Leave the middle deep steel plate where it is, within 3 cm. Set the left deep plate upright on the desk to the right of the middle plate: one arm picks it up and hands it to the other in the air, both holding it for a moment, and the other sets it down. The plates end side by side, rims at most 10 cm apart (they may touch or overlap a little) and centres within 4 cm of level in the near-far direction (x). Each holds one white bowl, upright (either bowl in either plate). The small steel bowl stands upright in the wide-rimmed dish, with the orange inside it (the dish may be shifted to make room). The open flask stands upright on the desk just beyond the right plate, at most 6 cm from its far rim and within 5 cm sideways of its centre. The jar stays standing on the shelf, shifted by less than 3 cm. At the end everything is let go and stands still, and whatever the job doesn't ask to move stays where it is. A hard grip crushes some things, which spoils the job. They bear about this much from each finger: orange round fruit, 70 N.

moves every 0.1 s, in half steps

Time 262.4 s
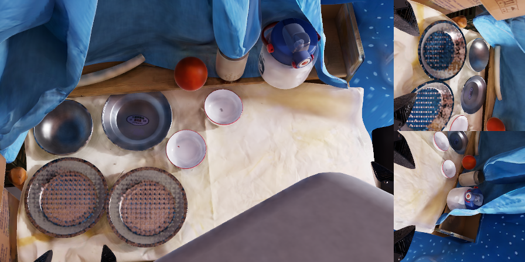C569 R575666308457559568585502552092e604621181 L443701270493560580599498511093e456625141

R483510502498502500500
R468520505496502501500
R443524508495502503488e531506525
R436530511494504501488e537510535
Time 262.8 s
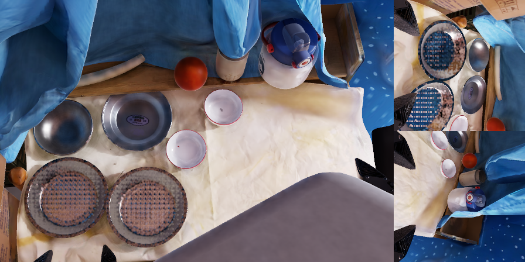C569 R569671310460562568587503549088e606623184 L443701270493560580599498511093e456625141

R436530500492500500490
R437526507495502503487
R434528510495504503491
R430530509493502503493e509542551
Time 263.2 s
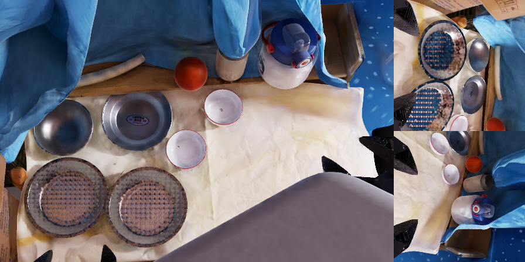C569 R557677310462565566589506546074e607630191 L443701270493560580599498511093e456625141

R430528511493502503488e508542557
R432534510492502500491
R430532509493504503493
R428528511495504505489
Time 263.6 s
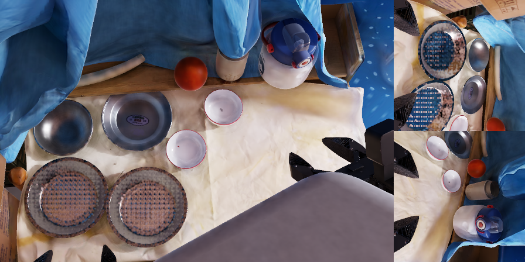C569 R544684312464569563590509542064e605640201 L443701270493560580599498511093e456625141

R430532509493504503490e469544547
R432532510493504503493e473540549
R432532510493502503488
R430534509491504502490
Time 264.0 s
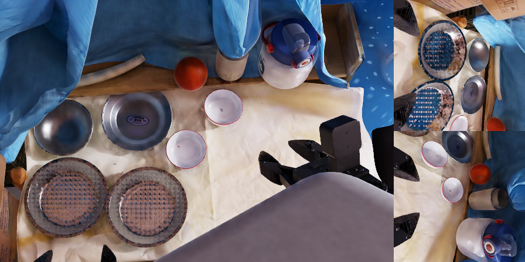C569 R532692314466572561592511538052e598648209 L443701270493560580599498511093e456625141

R432532510494504501493
R430530509494504501489e464528541
R430534509491504502491e468524544
R434534510493502503493
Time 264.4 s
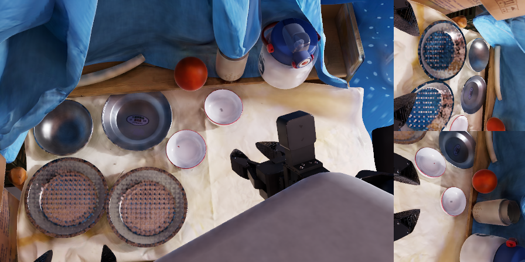C569 R519699316468575558593514534041e588654216 L443701270493560580599498511093e456625141

R441530510494504501489
R448526505494504501491
R456518507496502501493e493508533
R468516505e510506537
